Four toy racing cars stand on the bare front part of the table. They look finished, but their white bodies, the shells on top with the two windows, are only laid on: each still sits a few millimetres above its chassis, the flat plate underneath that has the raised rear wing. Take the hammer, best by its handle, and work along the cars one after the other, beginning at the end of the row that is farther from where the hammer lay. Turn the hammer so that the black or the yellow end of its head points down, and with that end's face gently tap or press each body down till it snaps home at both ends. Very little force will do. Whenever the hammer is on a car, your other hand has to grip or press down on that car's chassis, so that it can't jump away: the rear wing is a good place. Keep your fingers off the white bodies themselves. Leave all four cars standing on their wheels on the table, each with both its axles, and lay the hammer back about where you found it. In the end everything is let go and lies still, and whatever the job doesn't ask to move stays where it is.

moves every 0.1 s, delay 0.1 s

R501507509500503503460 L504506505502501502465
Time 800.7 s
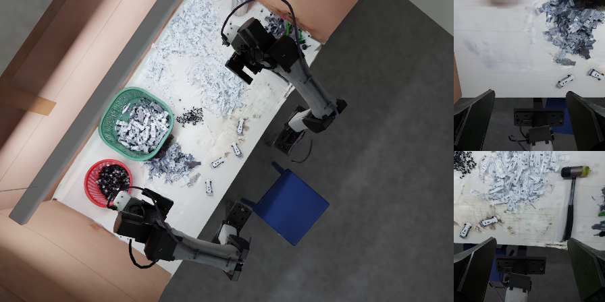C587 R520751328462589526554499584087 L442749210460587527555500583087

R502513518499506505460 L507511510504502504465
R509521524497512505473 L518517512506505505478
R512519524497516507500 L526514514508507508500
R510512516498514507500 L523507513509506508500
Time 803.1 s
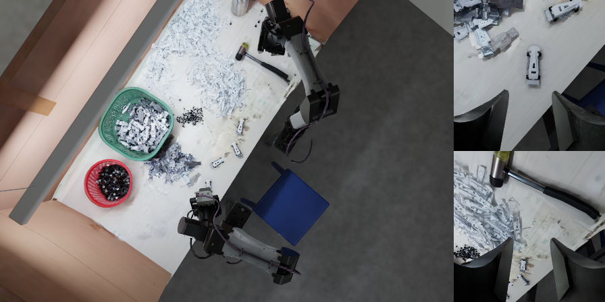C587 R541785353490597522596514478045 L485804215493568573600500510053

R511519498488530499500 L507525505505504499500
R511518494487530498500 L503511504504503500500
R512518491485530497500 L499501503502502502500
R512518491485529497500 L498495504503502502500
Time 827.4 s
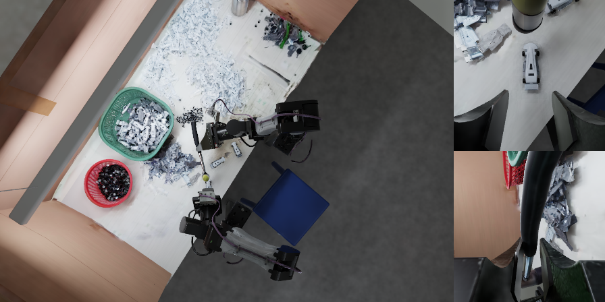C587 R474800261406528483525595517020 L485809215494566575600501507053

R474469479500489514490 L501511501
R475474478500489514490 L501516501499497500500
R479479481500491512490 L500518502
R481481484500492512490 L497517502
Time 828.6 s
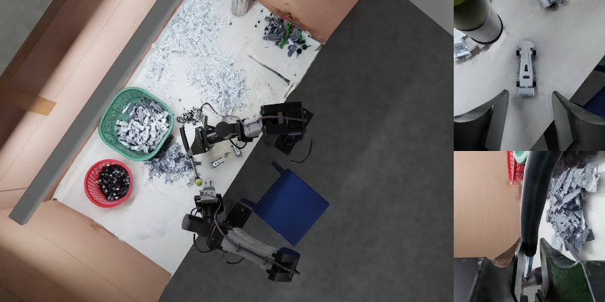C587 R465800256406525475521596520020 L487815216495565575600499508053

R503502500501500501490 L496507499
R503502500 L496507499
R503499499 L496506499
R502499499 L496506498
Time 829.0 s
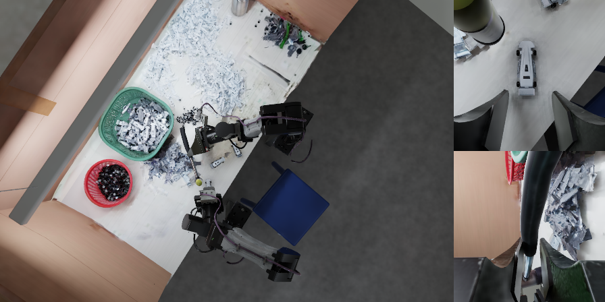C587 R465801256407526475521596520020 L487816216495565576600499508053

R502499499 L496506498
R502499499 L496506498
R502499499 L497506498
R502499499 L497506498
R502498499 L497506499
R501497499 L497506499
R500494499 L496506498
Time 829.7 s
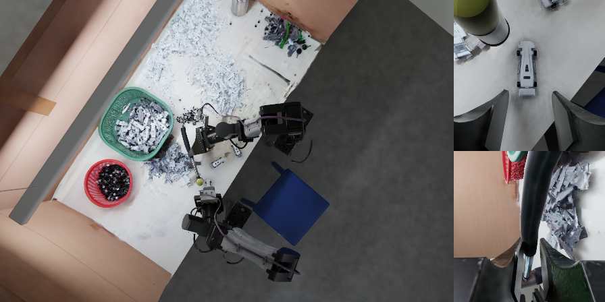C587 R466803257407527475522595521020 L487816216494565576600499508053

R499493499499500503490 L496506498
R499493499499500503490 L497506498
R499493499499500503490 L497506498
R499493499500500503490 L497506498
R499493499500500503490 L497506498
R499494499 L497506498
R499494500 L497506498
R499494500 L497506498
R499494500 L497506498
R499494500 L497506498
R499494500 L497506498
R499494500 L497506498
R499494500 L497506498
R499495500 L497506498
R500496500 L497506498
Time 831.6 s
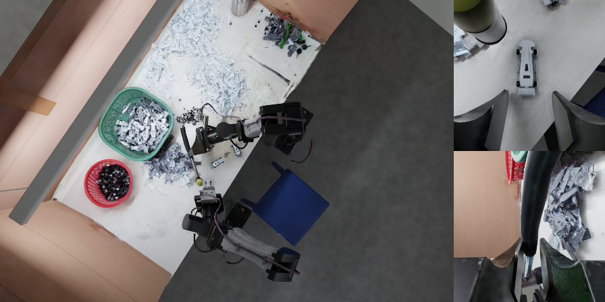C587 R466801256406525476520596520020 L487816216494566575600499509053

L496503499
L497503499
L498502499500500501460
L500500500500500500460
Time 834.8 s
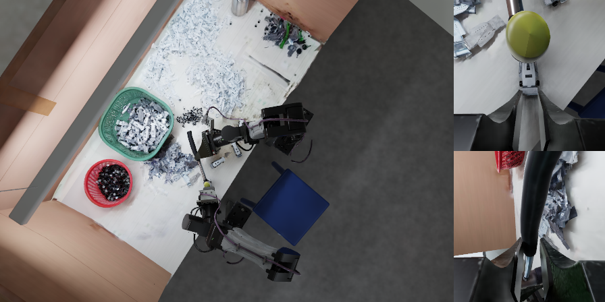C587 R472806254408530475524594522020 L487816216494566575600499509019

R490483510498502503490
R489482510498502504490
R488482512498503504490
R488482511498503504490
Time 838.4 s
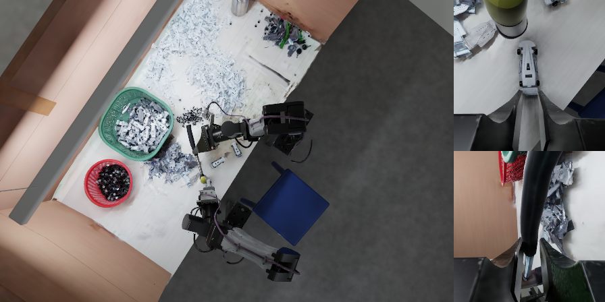C587 R470804259406528479524595521020 L487816216494566575600499509022

R522504503505491491490 L504486499499501499520
R528506502507488490490 L508474499499502497500
R526504501509486491490 L507466505501510499500
R523502501510485492490 L507467511503517500500
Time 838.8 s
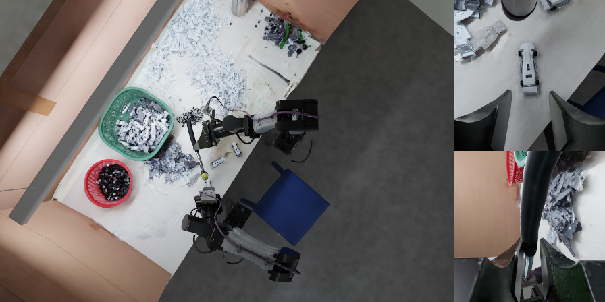C587 R473795263406526477520595525020 L486810216493565576600501508046

R524507500510485491490 L509475516503524499500
R524507499510485491490 L509479519503527499500
R524507498510485492490 L508482522503528500500
R524507499509485492490 L507485522503527501500
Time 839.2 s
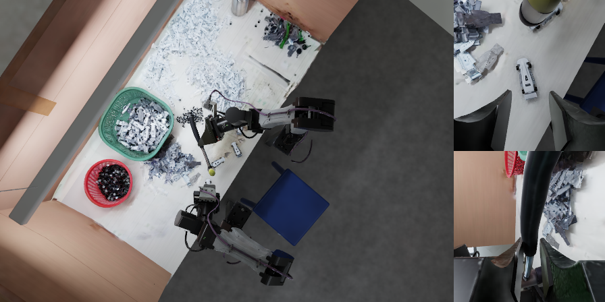C587 R477793266408530473520592534020 L487804220509565575599500488046

R525508499509484493490 L508488522503527500500
R526510500509484493490 L508489522503526500500
R531517500507485492490 L509491522503526499500
R536523500505485491490 L510492522502526499500
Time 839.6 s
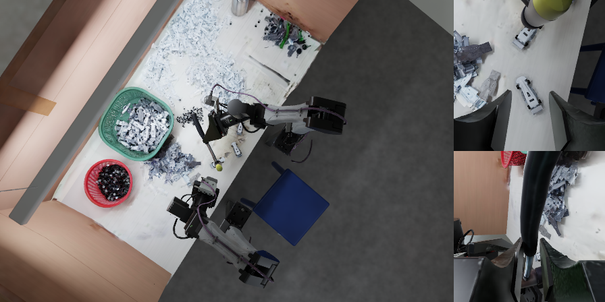C587 R483791270411534468518588544020 L488801228531565569591499459046

R531522501503489494490 L510493521502526498500
R527522502501491496490 L511494520502526497500
R525526499500493494490 L511496518501526497500
R522526498499494494490 L512498517501527497500
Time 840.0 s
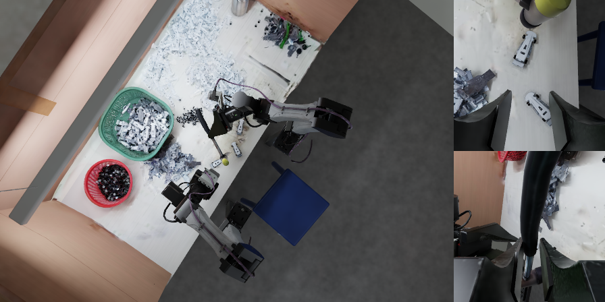C587 R487791275412534467516586548020 L488800234546565561580500440046

R513519496500496495490 L510502515499527498500
R507515496500497496490 L508506513497526498500
R505513494500497496490 L507511512497522499500
R506513494500497496490 L505515510497518499500
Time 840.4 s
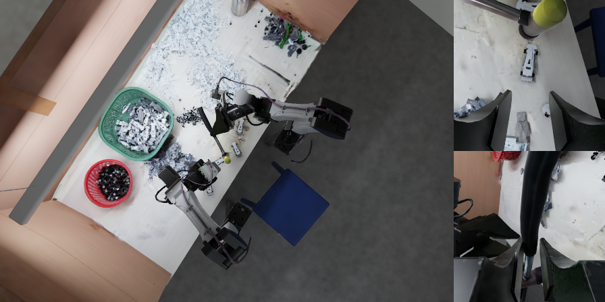C587 R488793276412534468516586548020 L488801243560565547560502420046

R506514494500497495490 L505513502497512499500
R507515494500497495490 L506515496495507498500
R507515494500497495490 L507515492494503498500
R507515494500497495490 L508518491494502497500
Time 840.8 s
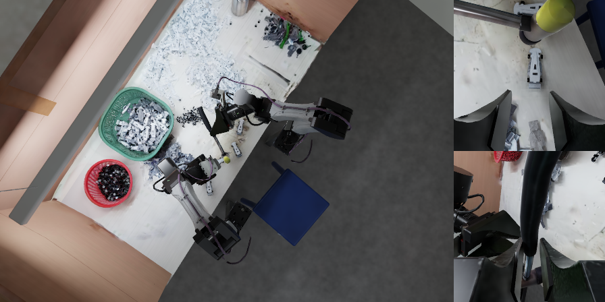C587 R488793276411534469516586548020 L488804245563565542553503415046

R507515494500497495490 L508520491494501496500
R507515494500497495490 L507521491494501496500
R507514494499497495490 L506519493494500497500
R507514495499497495490 L503515496496500499500
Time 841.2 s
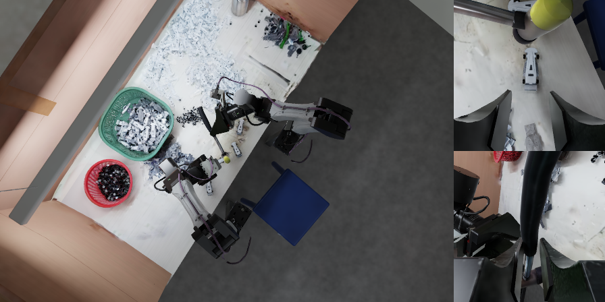C587 R488793276411534469516586549020 L489807244565565541553500415046

R506513495499498495490 L500512498498500501500
R506513495498498495490 L500511498
R506512494498498495490 L501510496497500500500
R506512494498498495490 L503509495496500499500
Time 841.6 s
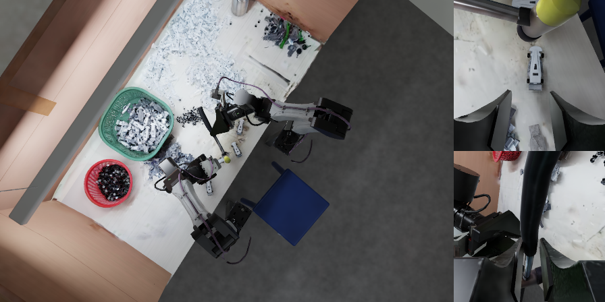C587 R488793276412534469516585550020 L488808245563565542553503415046

R506512495498498495490 L504509494495500499500
R506512495498498495490 L504509493495500498500
R506512495498498495490 L505509493495500498500
R506512495498498495490 L505509493495500498500
R506512495498498495490 L505509493495500498500
R505511495498498495490 L505509493495500498500
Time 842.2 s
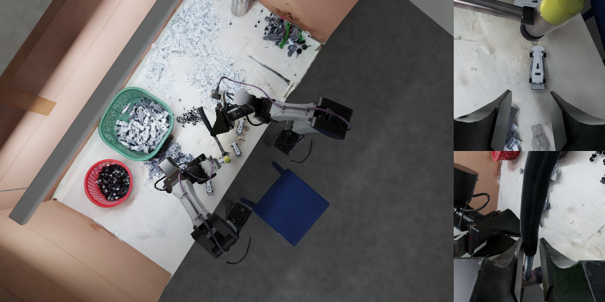C587 R488794276412535469516585550020 L488808245563565543553504415046

R504508495498498496490 L505509492495500498500
R503505496498498497490 L504508493495500498500
R503503496 L503506495496500499500
R502502496 L502505497497500499500
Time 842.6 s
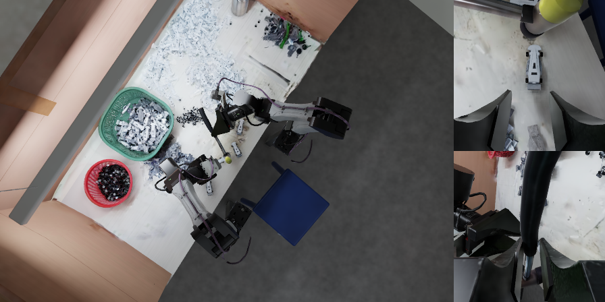C587 R489796276413537468518585549020 L488809244563565542553503415046

R502502497 L502505497497500499500
R502502497 L503504497497500499500
R502502496 L503504497497500499500
R502502497 L502504497
R502502497 L502504497
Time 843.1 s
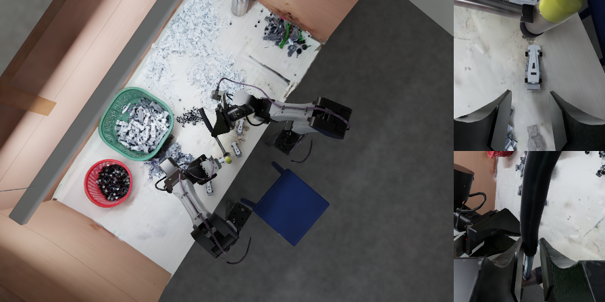C587 R489796276413537468519585549020 L489809244563566541553502415046

R502502497 L502504497
R502501497 L502504497
R502501497 L502504497
R502501497 L502504497
R501501497 L502504497
R501501498 L502503498
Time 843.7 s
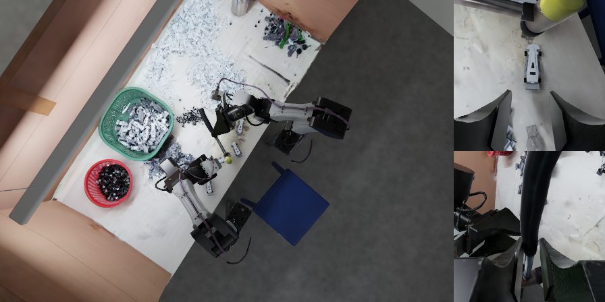C587 R489796276413538467519585549020 L489809244563566540553501415046

R501501498 L501501499
R501501498
R501500498
R501501498
R501501498 L501503500
R501500498 L501507500
R501500498 L502511501500501500500
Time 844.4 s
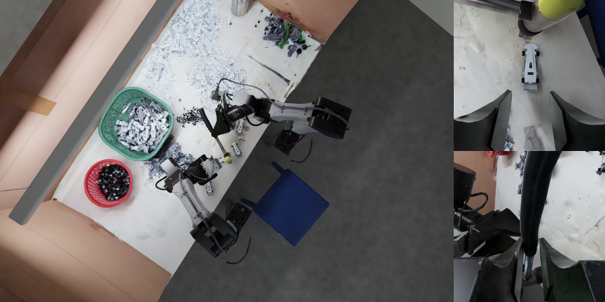C587 R489796276413538467519585549020 L489811243564566539553499415046

R501500498 L501513502
R501500498 L500509502
R501500498 L499508502
R501500498 L499507502
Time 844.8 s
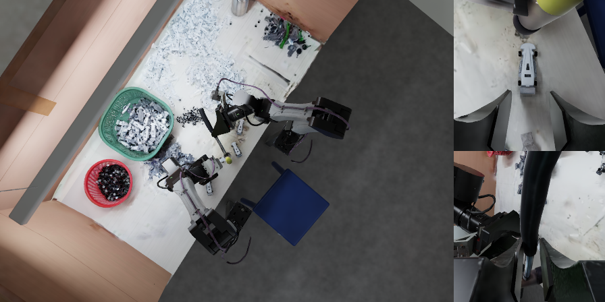C587 R489796276413538467519585549020 L490814243565566538552498415046

R501500498 L499509502
L499507502
L499507502
L499507503
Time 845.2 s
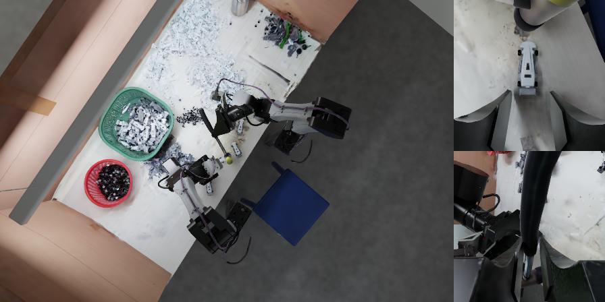C587 R490796275414538466519586548020 L490816243564566539552499415046

L499506502
L499503502
L499501502
hold
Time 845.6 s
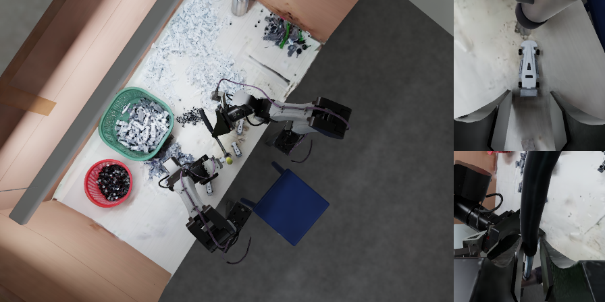C587 R490796275414538466519586548020 L490818244564566539552499415046

hold
hold
hold
L500500500500500500466
L500500499500500500466
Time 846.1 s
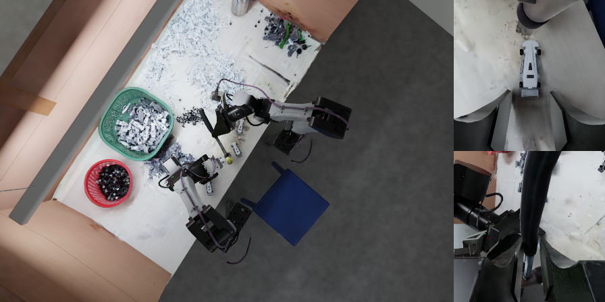C587 R490796275414538466519586548020 L490818244564566539552499415034

L500500499500500500479
L500500499500500500494
L500500500500500500494
L500500499500500500494
R493498497500498500490 L500500500500500500504
R487497494500497500490
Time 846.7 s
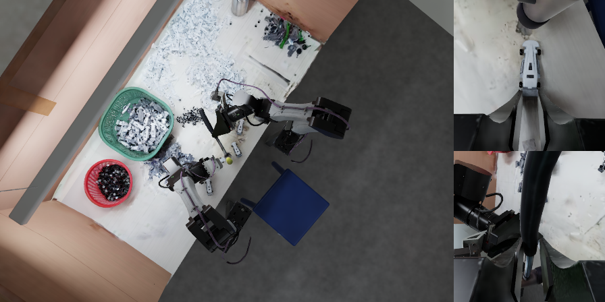C587 R490796275414538466519586548020 L490818244564566539552499415019

R479496490499495499490
R472491490498494500490
R469490489498493501490
R470492488497493500490
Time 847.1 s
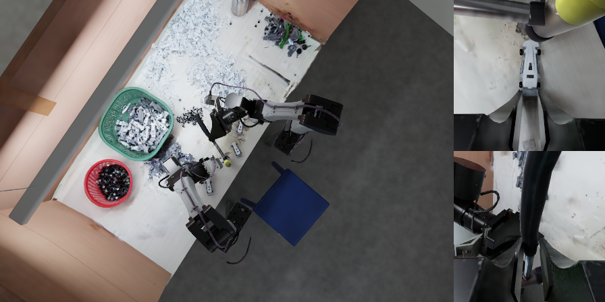C587 R485799271418542460520585548020 L490818244564566539552499415019

R475495489497494500490
R479495491497495500490
R483500496497498499490
R486505498498499497490
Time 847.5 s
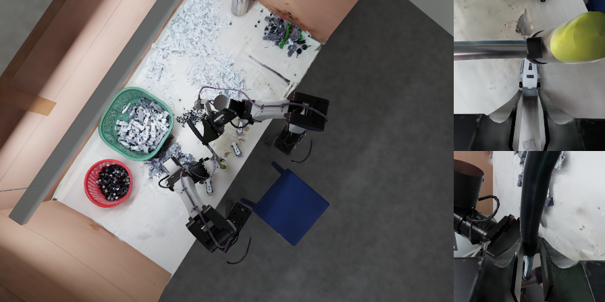C587 R479802267423544454520586548020 L490818244564566539552499415019

R492514503501501495490
R497520507504502494490
R502521508506503493490
R505523508506503493490
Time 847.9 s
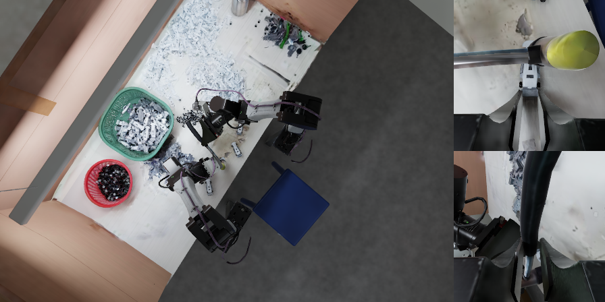C587 R479806267426548453524585547020 L490818244564566539552499415019

R504518507505503495490
R504516505504503495490
R498502503501501499490
R492488500498500503490
R488479499496500505490
R497478504497502506490
R506477509499504507490
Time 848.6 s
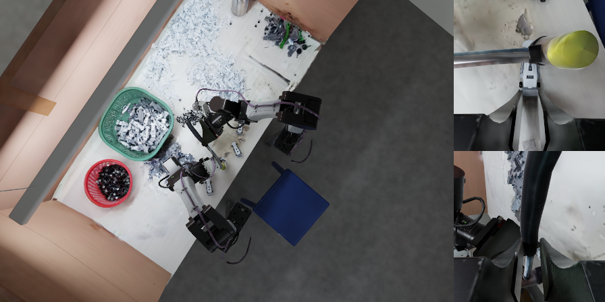C587 R479806267426548453525585547020 L490818244564566539552499415019

R514476519501508509490
R518477526503510509490
R514480529503511508490
R507485522503509507490
